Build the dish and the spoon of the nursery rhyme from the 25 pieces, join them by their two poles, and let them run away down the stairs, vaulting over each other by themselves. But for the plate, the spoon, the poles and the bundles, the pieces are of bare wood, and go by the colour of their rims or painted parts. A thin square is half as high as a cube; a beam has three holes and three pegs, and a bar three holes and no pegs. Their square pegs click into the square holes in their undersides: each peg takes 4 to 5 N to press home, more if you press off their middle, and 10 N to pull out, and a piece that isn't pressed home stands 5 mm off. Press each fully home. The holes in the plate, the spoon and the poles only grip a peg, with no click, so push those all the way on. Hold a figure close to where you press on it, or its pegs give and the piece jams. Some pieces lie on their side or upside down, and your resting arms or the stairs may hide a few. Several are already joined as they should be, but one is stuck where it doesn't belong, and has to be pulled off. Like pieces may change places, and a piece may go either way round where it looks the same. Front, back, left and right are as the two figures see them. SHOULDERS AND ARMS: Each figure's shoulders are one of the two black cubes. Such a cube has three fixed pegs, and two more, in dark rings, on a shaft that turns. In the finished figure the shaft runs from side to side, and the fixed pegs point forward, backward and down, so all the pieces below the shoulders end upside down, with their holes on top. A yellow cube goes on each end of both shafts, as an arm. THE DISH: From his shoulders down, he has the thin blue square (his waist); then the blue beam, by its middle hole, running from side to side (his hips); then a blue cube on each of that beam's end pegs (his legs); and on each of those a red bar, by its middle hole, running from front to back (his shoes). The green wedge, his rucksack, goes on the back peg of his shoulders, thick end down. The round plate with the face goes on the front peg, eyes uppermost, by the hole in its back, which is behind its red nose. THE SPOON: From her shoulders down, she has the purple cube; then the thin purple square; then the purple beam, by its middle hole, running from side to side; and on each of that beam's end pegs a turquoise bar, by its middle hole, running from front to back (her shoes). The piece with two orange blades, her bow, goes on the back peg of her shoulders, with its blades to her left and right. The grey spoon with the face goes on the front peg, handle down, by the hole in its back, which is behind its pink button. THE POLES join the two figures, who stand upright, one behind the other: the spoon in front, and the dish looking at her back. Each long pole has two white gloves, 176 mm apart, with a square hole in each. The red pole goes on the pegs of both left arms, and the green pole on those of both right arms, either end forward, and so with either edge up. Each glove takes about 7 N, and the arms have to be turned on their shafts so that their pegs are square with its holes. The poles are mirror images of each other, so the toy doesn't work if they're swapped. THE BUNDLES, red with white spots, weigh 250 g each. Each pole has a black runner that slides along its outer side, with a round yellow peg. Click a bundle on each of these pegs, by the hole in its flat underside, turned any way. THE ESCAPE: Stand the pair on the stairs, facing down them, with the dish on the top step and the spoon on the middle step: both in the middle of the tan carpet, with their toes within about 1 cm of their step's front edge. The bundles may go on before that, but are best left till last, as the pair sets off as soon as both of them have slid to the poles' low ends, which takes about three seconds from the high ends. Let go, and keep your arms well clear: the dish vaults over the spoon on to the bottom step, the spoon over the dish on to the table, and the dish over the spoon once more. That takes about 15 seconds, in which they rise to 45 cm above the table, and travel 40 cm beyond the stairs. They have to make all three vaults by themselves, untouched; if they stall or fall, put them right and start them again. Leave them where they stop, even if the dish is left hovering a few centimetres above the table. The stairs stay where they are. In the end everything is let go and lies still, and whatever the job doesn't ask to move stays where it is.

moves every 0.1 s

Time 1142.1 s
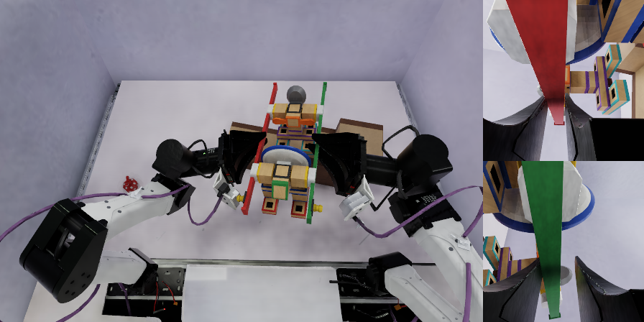C559 R532624334402499520501400501033 L512631343598480503520597490018

R504503508499506500500 L497495502
R504503509499506500500 L497495502
R504503509499506500500 L497495502
R505503510499507500500 L497495502
R505503510499507500500 L497495502
R508502509499507500500 L497495502
R511501509499507500500 L497495502
R518498508499507500500 L497495502
R525496507499506500500 L497495501
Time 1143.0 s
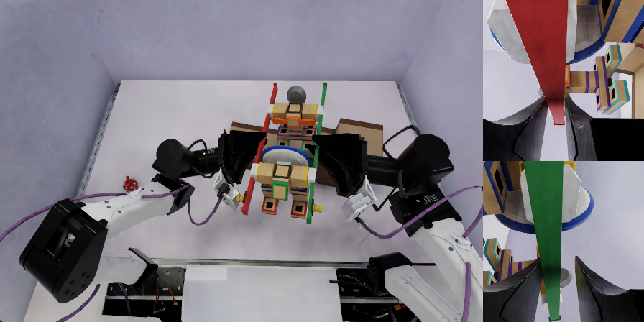C559 R533624333402499517501400501033 L512631342598480503520597490018

R535485503500506499500 L498495500
R540475496501505499500 L498495500
R526459481504500499500 L498495501
R509450468507495499500 L498496500
R488460459503488499500 L498494500503499498490
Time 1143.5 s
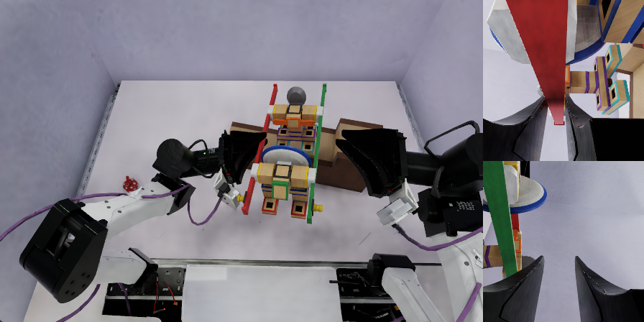C559 R541607324401499512499401486033 L512632343598481503519598489018

R480469460499485499500 L498493500503499498490
R478478464496485500500 L498492500503499498490
R479480466497486501500 L498492500503499498490
R482483472496488502500 L498492500503499498490
R484485477495491502500 L497492500503499498490
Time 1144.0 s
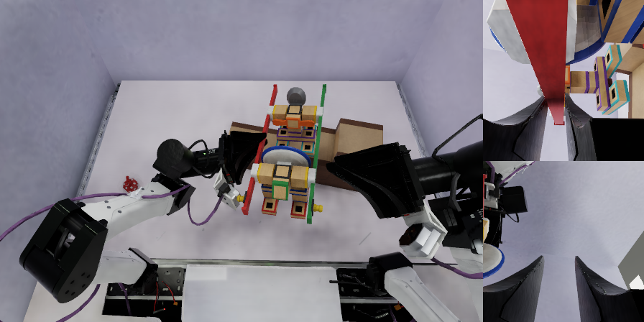C559 R532595303402500479504403478033 L512632343598481503519598489018

R487485484495494502500 L497492500503499498490
R488481484496496503500 L498492500503499498490
R487480486495497504500 L498492500503499498490
R486481489494498504500 L498492500503499498490
R485478486492496505500 L498492500503499498490
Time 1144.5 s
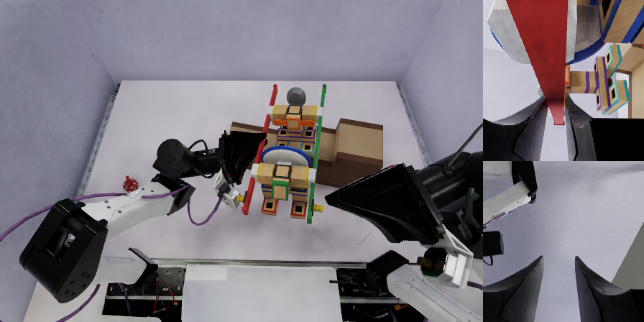C559 R528587285410499455514405473033 L512632343598481503519598489018

R484473482491495505500 L498492500503499498490
R485474483490496505500 L498492500503499498490
R487474487490499505500 L498492500503499498490
R487483501489505503500 L498492500503499498490
R485490510488508500500 L498492500503499498490
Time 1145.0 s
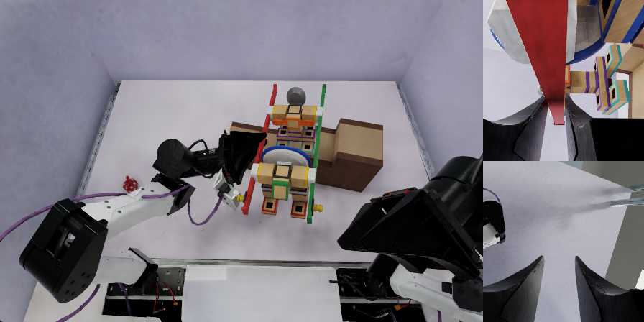C559 R529577268424493436529407476033 L512632343598481503519598489018

R483496520488512498500 L498492500503499498490
R482500525489513497500 L498493499503500498490
R482503528489514497500 L498494499
R483504527490514497500 L499496499
R483504527490513497500
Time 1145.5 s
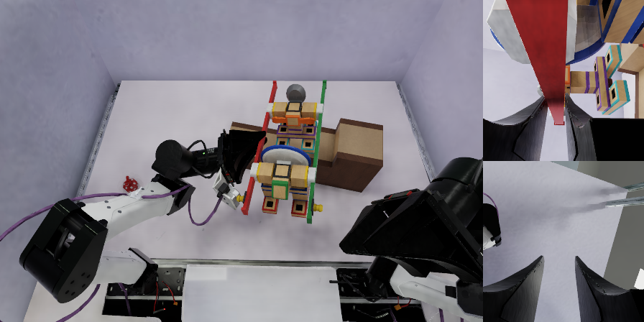C559 R528575268424491435530407478033 L511630342598479503521597492018

R484504526490513497500
R484504526490513497500
R484504526490513497500
R484505526490513496500
R484504526490513496500
R484505526490513496500
R484504526491513496500
R484504526491513497500
R484504526491513497500
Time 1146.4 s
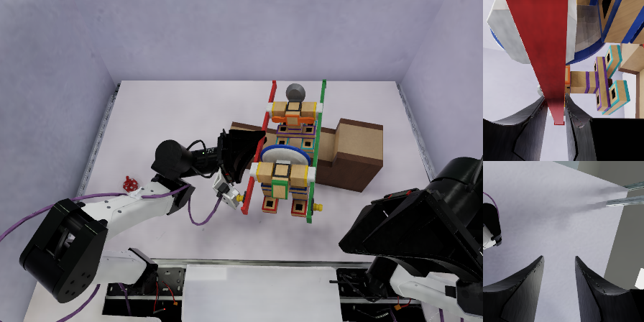C559 R528575268424491436529407478033 L511630343598479503522597492018

R484504526491513497500
R484504526491513497500
R484504526491513497500
R484504526491513497500
R484504526491513497500
R485504524491512497500
R487504521492510498500
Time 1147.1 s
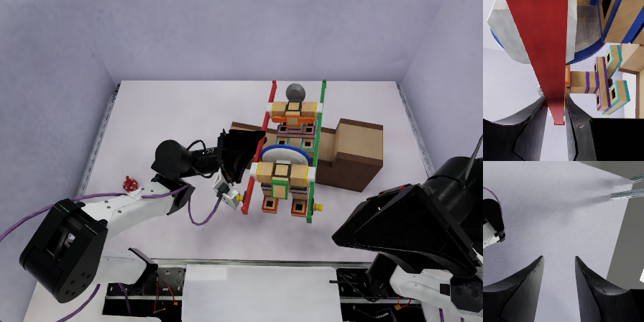C559 R526576270421490439527406480033 L511630343598479503522597492018

R491502516494508499500
R494502513496507499500
R494502512496507499500
R494502511496506499500
R495501511496506500500
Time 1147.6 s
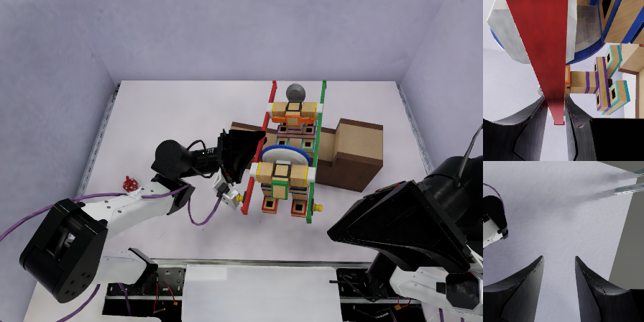C559 R525576272420490440526405482033 L511630342598479503521597492018

R495500510497506500500
R495500510497506500500
R495500510497506500500
R496500510497506500500
R496499509497506501500
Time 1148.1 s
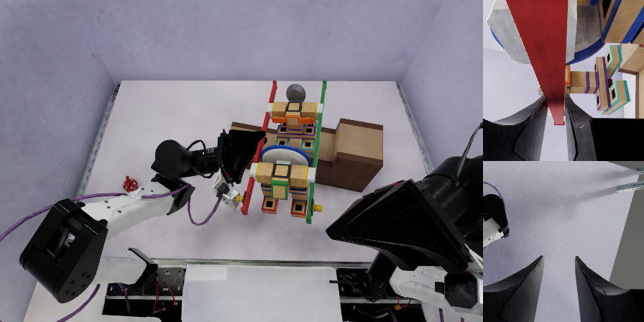C559 R525576272419490442525405482033 L511630342598479503521597492018

R497499508498505501500
R497500507498504501500
R498500506498503500500
R498500505498503500500
R498500505498503500500
R498500506498503500500
R498500506498503500500
R498500505498503500500
R498500505498503500500
R498500505498503500500
R498500505498503500500
R498500505498503500500
R498500505498503500500
R498500504
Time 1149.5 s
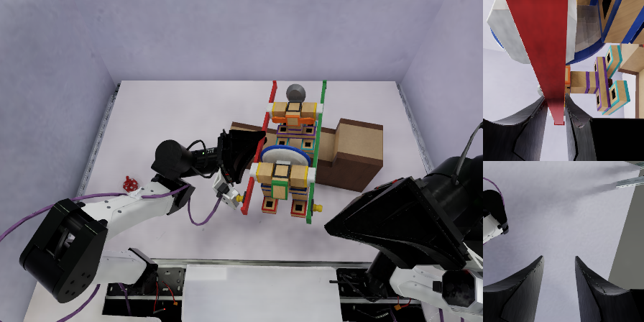C559 R525576273418489444525405482033 L511630342598479503521597492018

R498501503
R499501502
R499502501
R500502501
hold
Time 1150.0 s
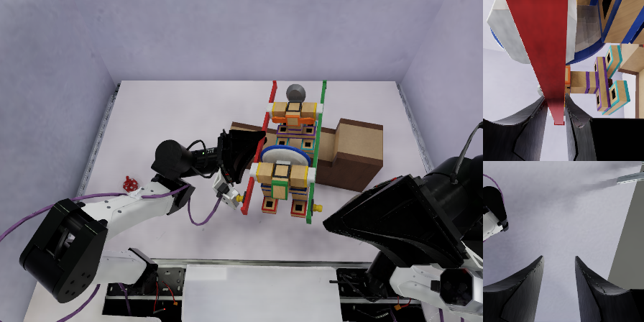C559 R524576274417488445525405483033 L511630342598479503521597492018

hold
hold
hold
hold
hold
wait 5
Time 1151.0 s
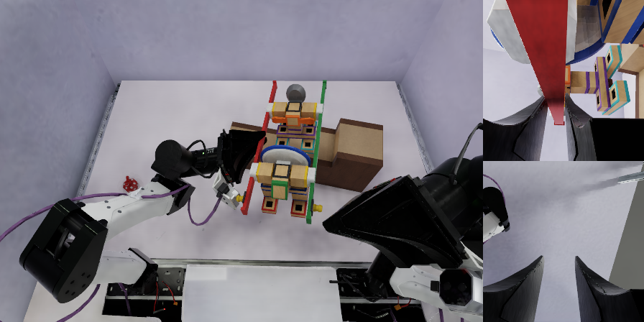C559 R524576274417488445524404483033 L511630342598479503521597492018

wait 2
L504497505499498500490
L508494509497496500490
L517488517495493499490
L525481526493488498490
L532478531492485498490
L535483536490481500490
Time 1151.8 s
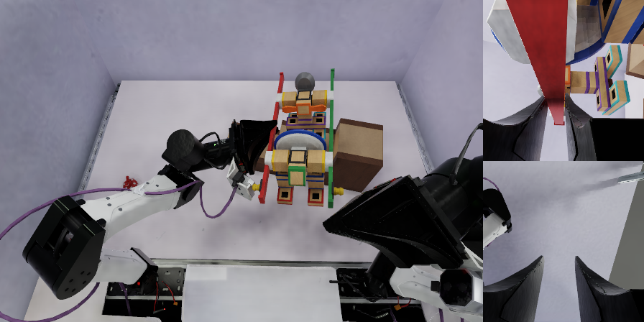C559 R524576274417488445525404483033 L519624347597478510523596487018

L529492535489481502490
L529496536488478503490
L530497535488476505490
L531495534489474505490
L529494530490473506490
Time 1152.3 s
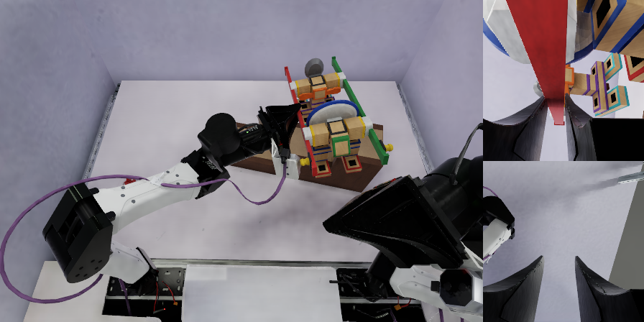C559 R524576274417488445525404483033 L533622357593487535521595478018

L522495528492472506490
L517497526493471507490
L514498523495472507490
L512497521496472507490
L511496517497472506490
